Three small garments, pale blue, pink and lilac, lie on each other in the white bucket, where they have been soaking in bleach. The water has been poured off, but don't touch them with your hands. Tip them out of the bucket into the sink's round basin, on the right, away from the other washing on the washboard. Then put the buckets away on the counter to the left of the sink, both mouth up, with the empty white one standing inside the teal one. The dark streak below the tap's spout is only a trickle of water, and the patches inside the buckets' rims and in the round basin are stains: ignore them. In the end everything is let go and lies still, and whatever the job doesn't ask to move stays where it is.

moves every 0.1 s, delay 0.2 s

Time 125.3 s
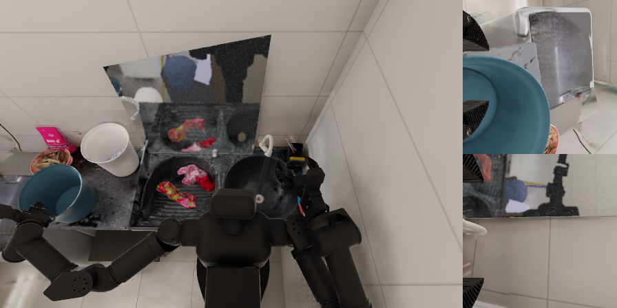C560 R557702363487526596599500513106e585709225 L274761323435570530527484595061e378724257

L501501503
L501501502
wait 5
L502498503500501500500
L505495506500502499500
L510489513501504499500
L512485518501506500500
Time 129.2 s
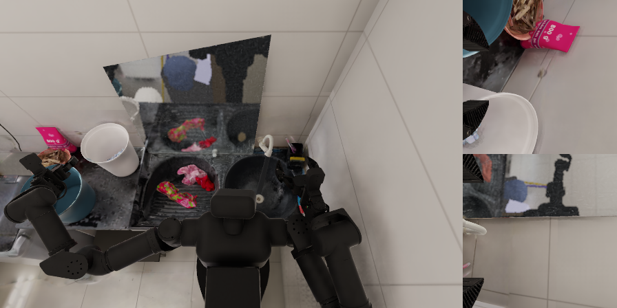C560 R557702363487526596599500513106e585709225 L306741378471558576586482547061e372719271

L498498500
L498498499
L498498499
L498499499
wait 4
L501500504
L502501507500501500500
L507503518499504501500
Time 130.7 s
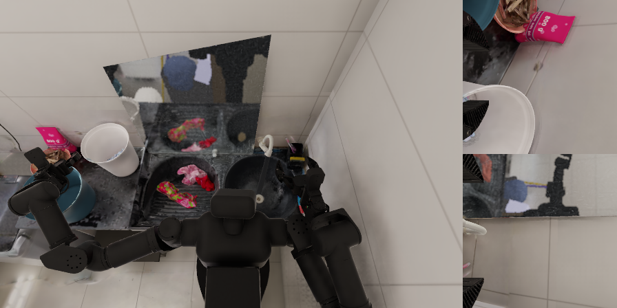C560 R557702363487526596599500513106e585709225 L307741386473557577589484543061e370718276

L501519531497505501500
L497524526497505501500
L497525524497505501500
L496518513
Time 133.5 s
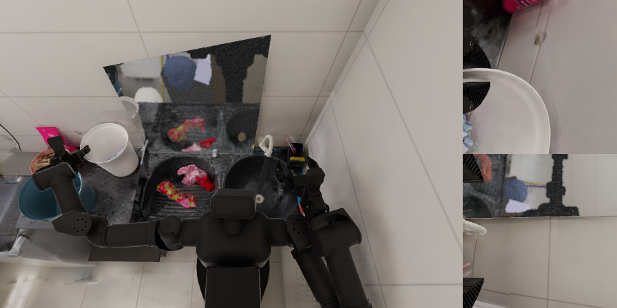C560 R557702363487526596599500513106e585709225 L305763410486561578596490525015e368721300

hold
L500497499
L500493498499500499490
L502482497499501497490
L503470498500502496490
L508465498502503497490
L515464499504504497490
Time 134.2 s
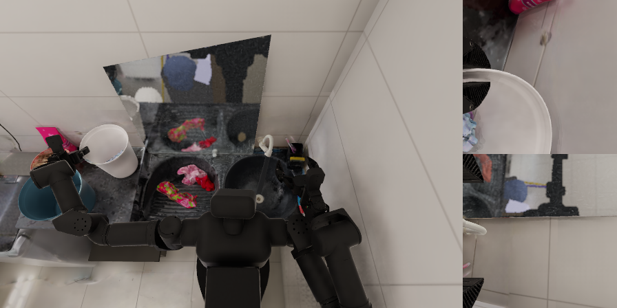C560 R557702363487526596599500513106e585709225 L306762407488566574596489525015e368721302

L513474499503503499490
L506482500503502500490
L503488502503501500490
L502490504503501499490
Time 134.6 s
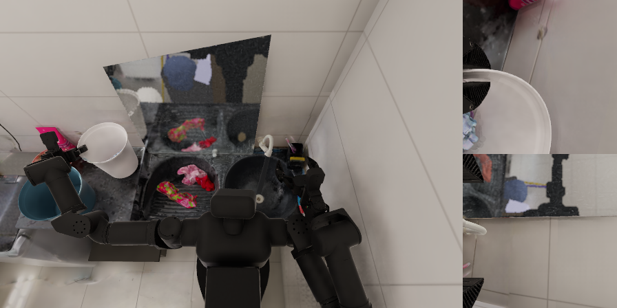C560 R557702363487526596599500513106e585709225 L309754405492567574597487522015e368720302

L502490504504501499490
L502490504504501500490
L502491503
L501495502
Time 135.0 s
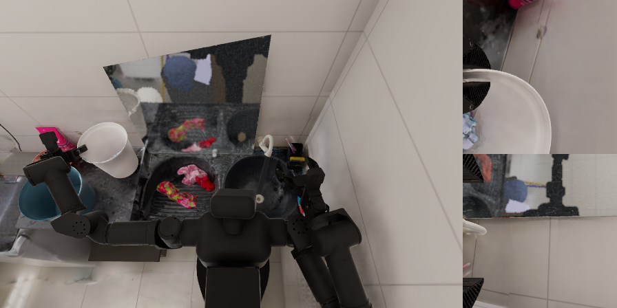C560 R557702363487526596599500513106e585709225 L310753405493566575597486521015e368719302

L501496502
L501497502
L501498501
hold
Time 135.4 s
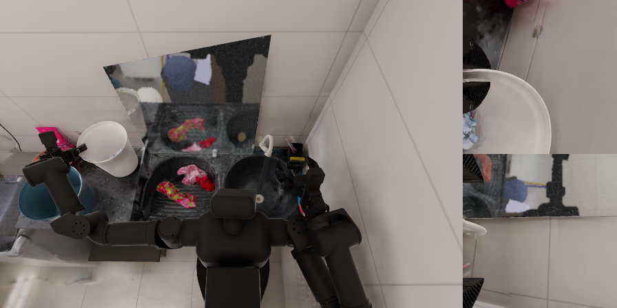C560 R557702363487526596599500513106e585709225 L310751406493565576597487521015e368719301

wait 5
L503498499
L507497497499501499490
L516493494498503499490
L523489492499504499490
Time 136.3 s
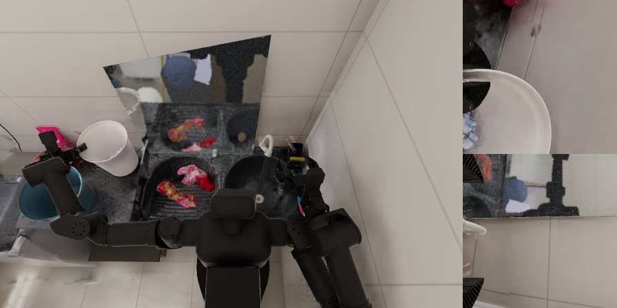C560 R557702363487526596599500513106e585709225 L311750405494565576597486520015e368719300

L528487490500505499490
L529488488499506500490
L531489488500506500490
L533489489501506500490
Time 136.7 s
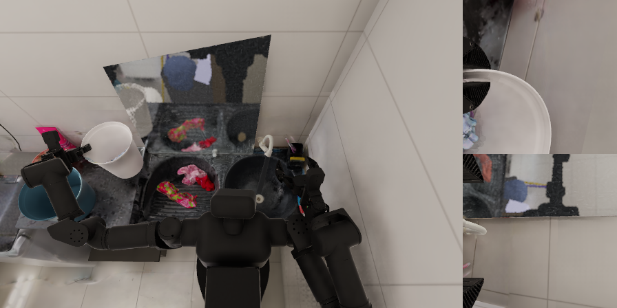C560 R557702363487526596599500513106e585709225 L320746402499566575598485515015e368718295

L532492488501505500490
L531494488501505500490
L533494489502506500490
L532495489502506500490
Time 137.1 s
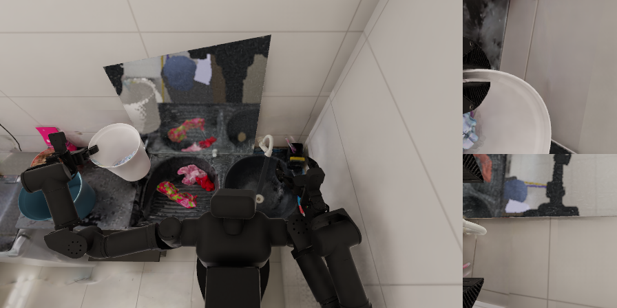C560 R557702363487526596599500513106e585709225 L336741397506564577599484505015e369718285

L533496490503507500490
L533497491504507501490
L533498491504507501490
L534498492504507500490
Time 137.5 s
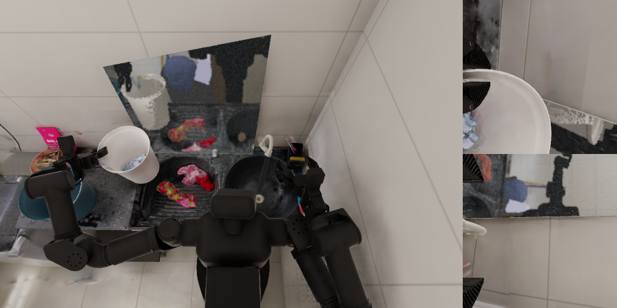C560 R557702363487526596599500513106e585709225 L348739393513561579599485496015e370719277

L534499494504507500490
L534500494504507500490
L534501495505508500490
L535500495505508501490
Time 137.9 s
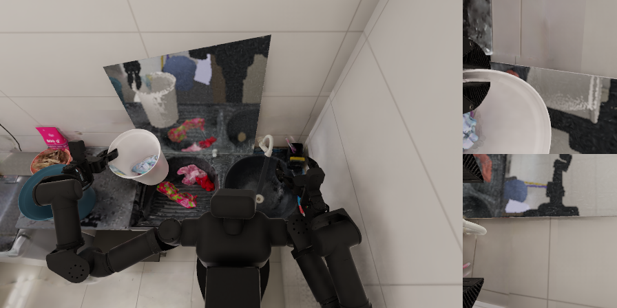C560 R557702363487526596599500513106e585709225 L362737390521555581598486485015e372722269

L535501496505508500490e505515489
L536502497506509500490e505516490
L535502498506509500490
L535503497505508500490
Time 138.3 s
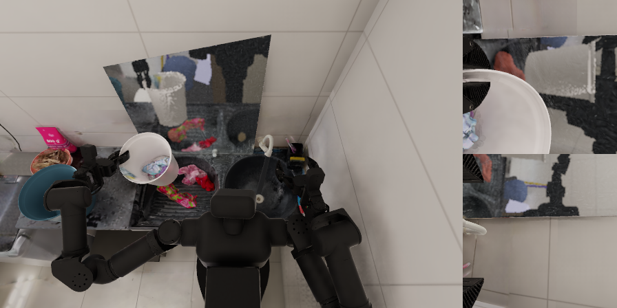C560 R557702363487526596599500513106e585709225 L377737388530549582595488472015e375726263

L535503498506508500490
L536503499506509499490
L536504499506509499490
L535505499506509500490
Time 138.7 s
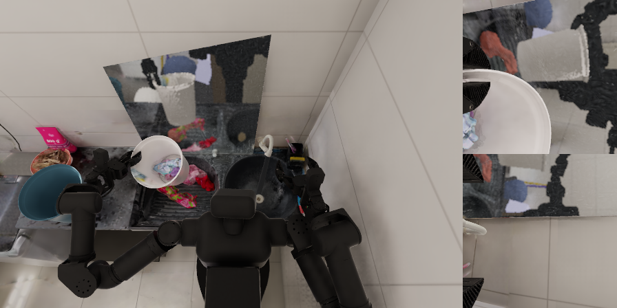C560 R557702363487526596599500513106e585709225 L392737387540542582591491460015e377731258

L535505499506508500490
L536505500506508499490
L536505500506508499490
L536505500506508500490
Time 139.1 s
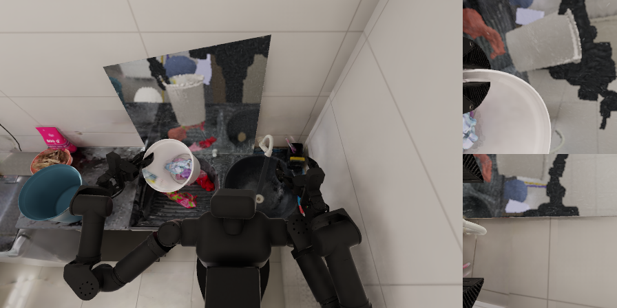C560 R557702363487526596599500513106e585709225 L406738387550534580585495448015e379735256

L536505500506508500490e501514504
L536506500506508499490e501515505
L536505500506508499490
L537505500505508499490
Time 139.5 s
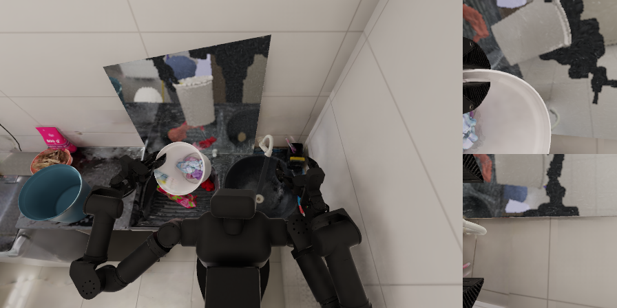C560 R557702363487526596599500513106e585709225 L421739387559527576579501439015e380739256

L537506500505508499490
L536506499506508499490
L522504499503505499490
L519504500502504499490
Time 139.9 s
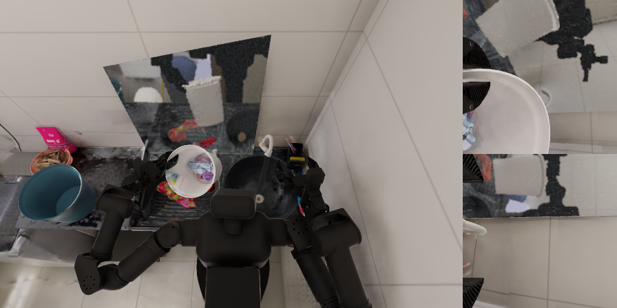C560 R557702363487526596599500513106e585709225 L435741387567519572572506431015e380743258

L521503500504504500490
L523504499503504500490
L516503499502503500490
L512502499
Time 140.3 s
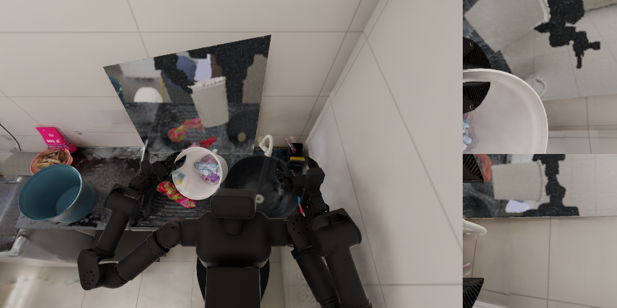C560 R557702363487526596599500513106e585709225 L444742387571515568568509427015e379744260

L511502500501502499490
L511502500502503500490
L509503500
L508502500501501500490
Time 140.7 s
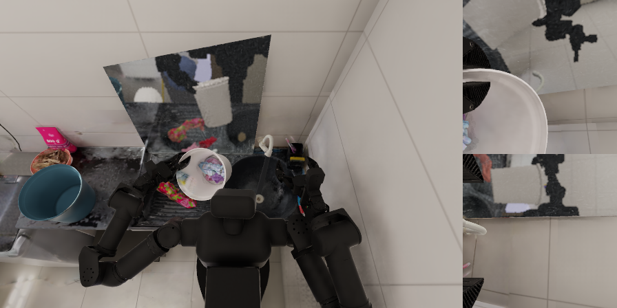C560 R557702363487526596599500513106e585709225 L448742386573514567566511425015e378744262

L508501499
L507501499501501499490
L506502500
L506502500501502500490
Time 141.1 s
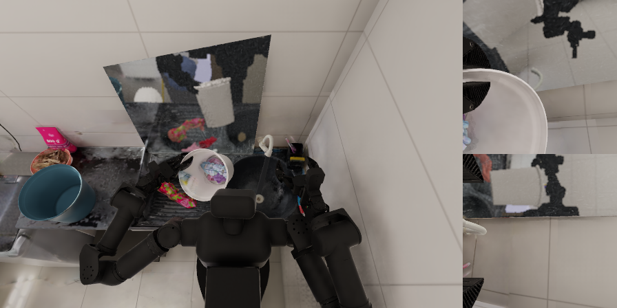C560 R557702363487526596599500513106e585709225 L451743386574513566565512425015e378744263

L504501500
hold
hold
hold
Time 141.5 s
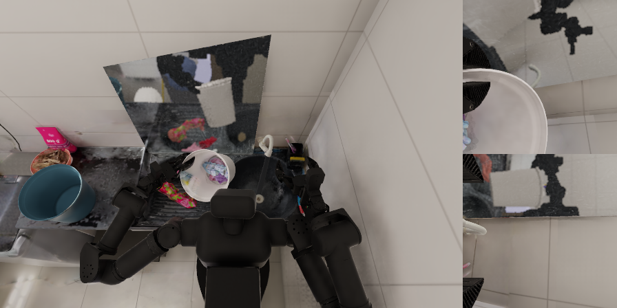C560 R557702363487526596599500513106e585709225 L453743386575512565563513424015e377744264

hold
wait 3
L505500500
L509501499501501500490
L520501497504503500490
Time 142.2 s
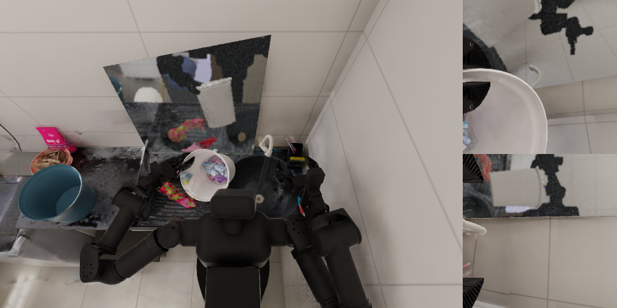C560 R557702363487526596599500513106e585709225 L453743386575512565564513424015e377744264

L528501497505505500490
L534502495505506500490
L536503495506506500490
L538505493506507500490
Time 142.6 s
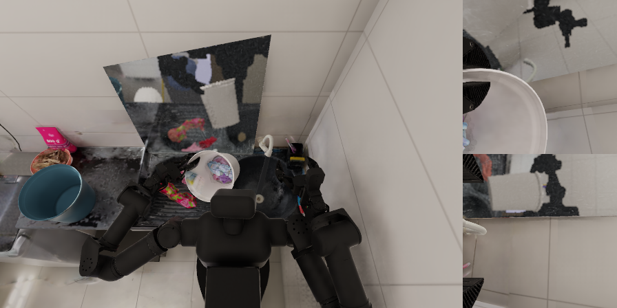C560 R557702363487526596599500513106e585709225 L461744386578508562560518422015e375744268

L538506492506507500490
L536506492506507501490
L535507493505507501490
L534508493506506501490
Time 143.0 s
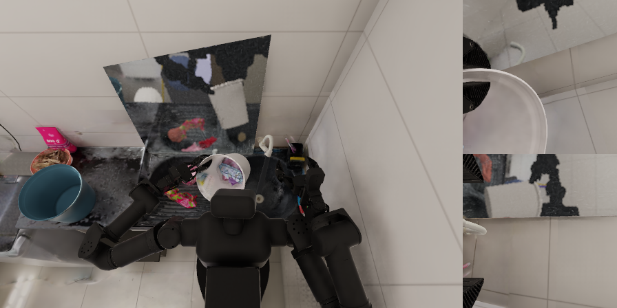C560 R557702363487526596599500513106e585709225 L476745383583503555553526419015e372741280

L535508491506506501490
L535509490506507501490
L534509489507508502490
L533510489507508503490
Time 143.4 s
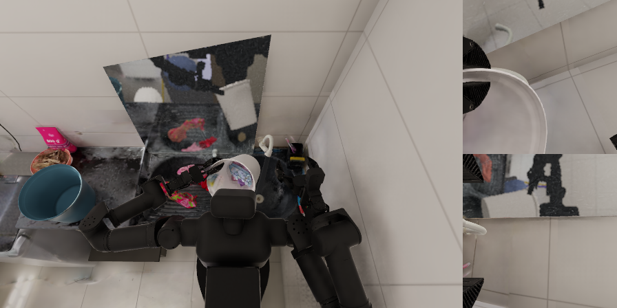C560 R557702363487526596599500513106e585709225 L490748381588499548545535418015e369732298

L534510489507507502490
L534509489508508502490
L534509488508509502490
L534507489509508501490
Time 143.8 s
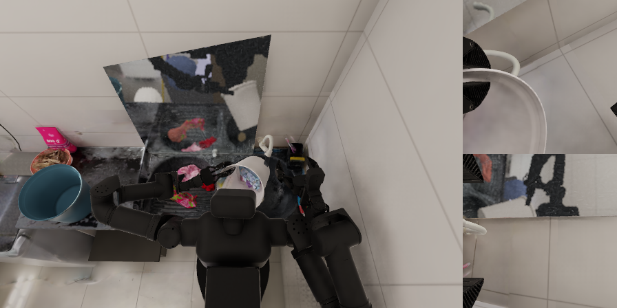C560 R557702363487526596599500513106e585709225 L503751377592497538535545418015e374720323

L534506489510509500490
L534504489511510500490
L534503490512510500490
L533500491514511499490
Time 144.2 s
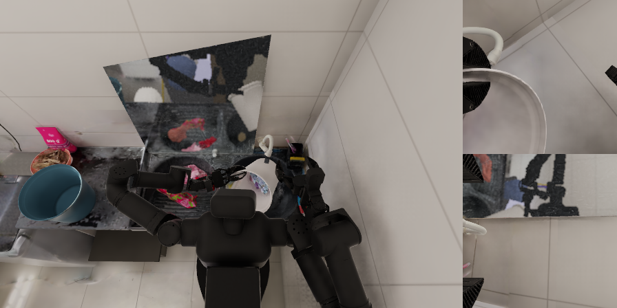C560 R557702363487526596599500513106e585709225 L517755372597495525524557421015e385718341

L532499492515512498490
L528497493516511497490
L525496493516511497490
L520496493515512496490
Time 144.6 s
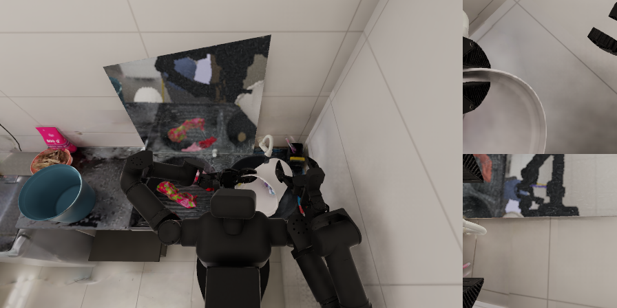C560 R557702363487526596599500513106e585709225 L530756367599491507511572432015e397719353

L517496493515512496490
L513497493515511495490
L511496493515511494490
L508498494514510494490
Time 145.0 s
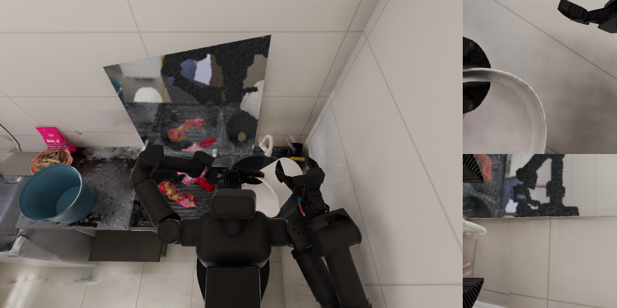C560 R557702363487526596599500513106e585709225 L538756362598487485503585448015e407722360

L506500496515509493490
L503503498516509493490
L502504500515508492490
L499505502515507491490
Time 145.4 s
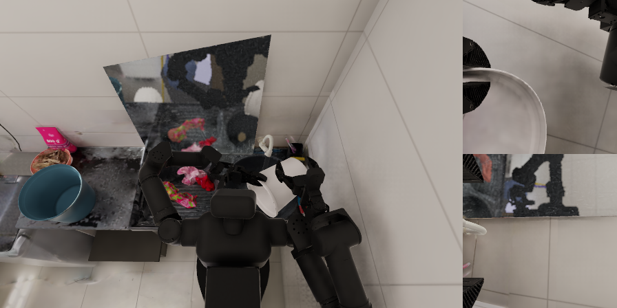C560 R557702363487526596599500513106e585709225 L540757358593486466503595468015e415725364

L497507502516506490490
L495507501516504489490
L495507500515504488490
L493508498514503487490
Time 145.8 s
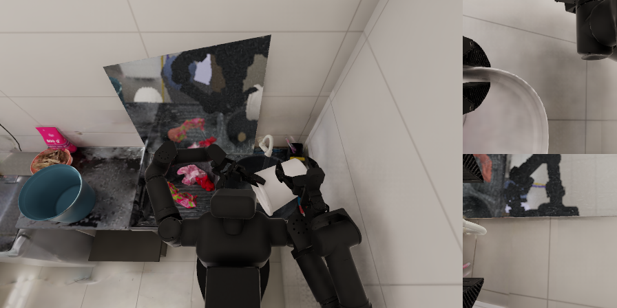C560 R557702363487526596599500513106e585709225 L538762356586486451511599491016e420729366

L493509498514502486490
L491509496513502484490
L491507495513502483490
L491508495512501483490
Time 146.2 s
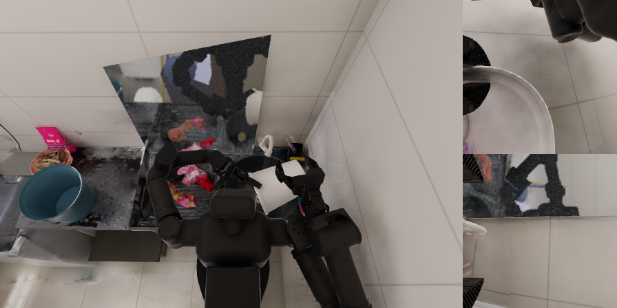C560 R557702363487526596599500513106e585709225 L534768354580483442528595511017e420734365

L492507495511501484490
L495502497506501489490
L496500499506500489490
L496502500508500488490
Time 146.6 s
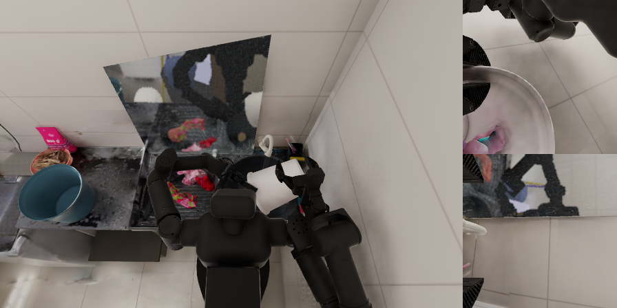C560 R557702363487526596599500513106e585709225 L530773352574478436546585524017e419741364

L495501498507500488490
L498500500504499493490
L498498500503499493490
L496499500505499491490
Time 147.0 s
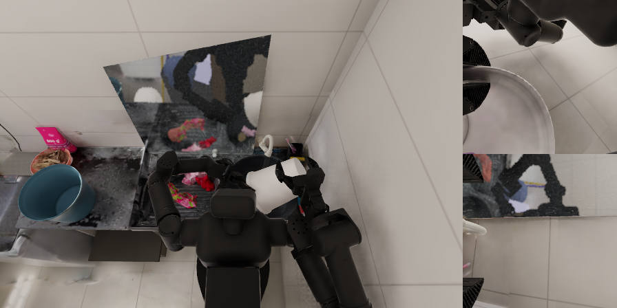C560 R557702363487526596599500513106e585709225 L528775351570475433557576531017e419744363

L495500500506499491490
L495500501505499492490
L496499501504500493490
L497500500504500494490
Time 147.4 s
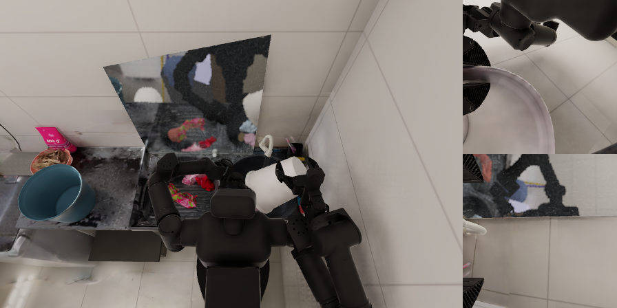C560 R557702363487526596599500513106e585709225 L526776350568473432563569536017e419747362

L499499501502499495490
L500497500501499497490
L501497500
L500497500
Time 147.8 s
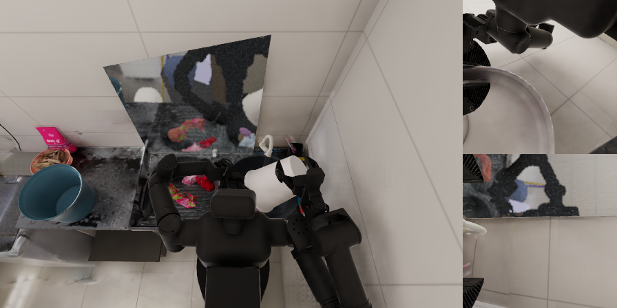C560 R557702363487526596599500513106e585709225 L525777350567472431567564538017e419748361

L500497501
L500497500
hold
hold
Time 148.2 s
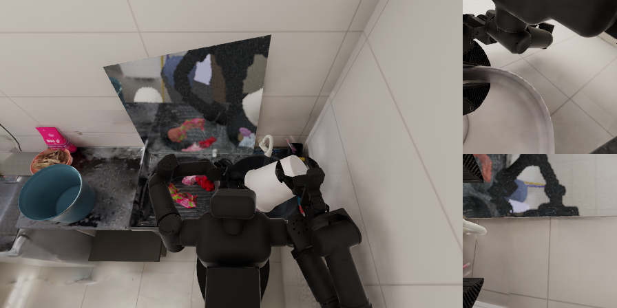C560 R557702363487526596599500513106e585709225 L525776350567472431567563539017e419749361

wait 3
L500499500497500502490
L500499499495500503490
L501498497490499507490
L501497496486499510490
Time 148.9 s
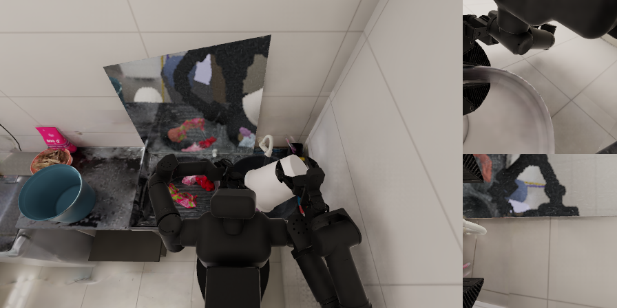C560 R557702363487526596599500513106e585709225 L525775350567470432567564538017e418748361

L498496497484499510490
L498496498483498510490
L496497500483497510490
L494496501483497510490
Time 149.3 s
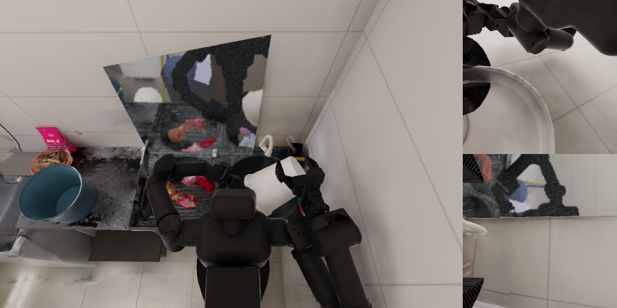C560 R557702363487526596599500513106e585709225 L526773350573466440557579524017e415747361

L492496503483496509490
L492496504482496509490
L491496505482495508490
L490496506483495508490
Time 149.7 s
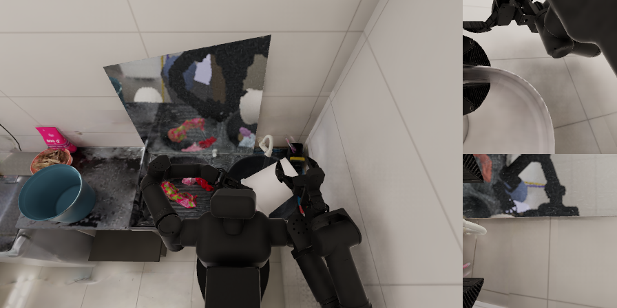C560 R557702363487526596599500513106e585709225 L524771351581463454544589506017e409745358

L489496507482495508490
L488495508482494507490
L486495510483493507490
L486494511483493507490
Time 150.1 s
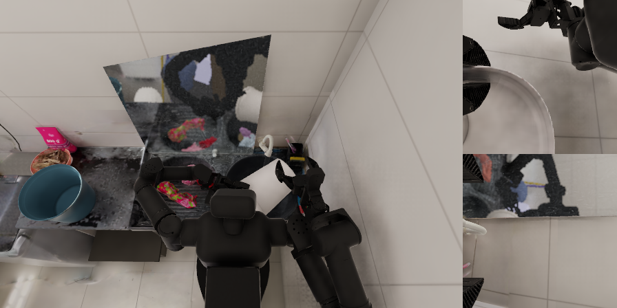C560 R557702363487526596599500513106e585709225 L520769355588463471534593485017e402743354

L485493512483492506490
L483492513483492506490
L480491514483491505490
L479488515484491505490
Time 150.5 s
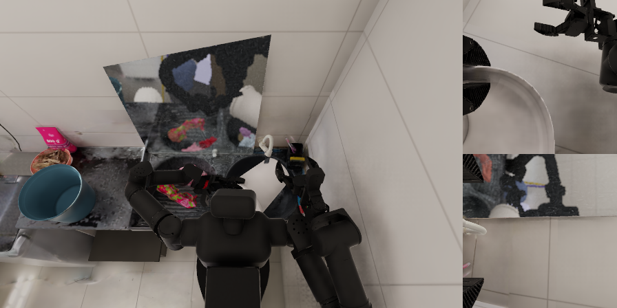C560 R557702363487526596599500513106e585709225 L514766361594467492528590466017e392739347

L477487514484491505490
L475484515484490504490
L477485513486491503490
L480485512489492502490
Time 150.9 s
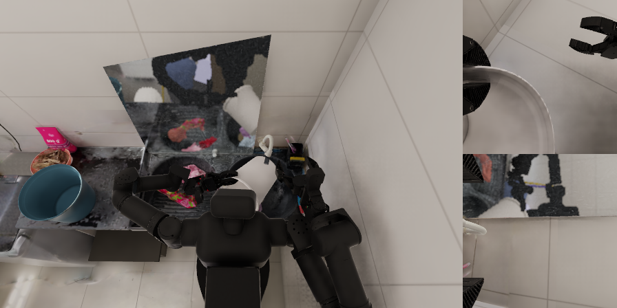C560 R557702363487526596599500513106e585709225 L505762369596476513528582450017e381734336

L477485513488492501490
L474483514487491501490
L480487510491493501490
L480486509491494500490
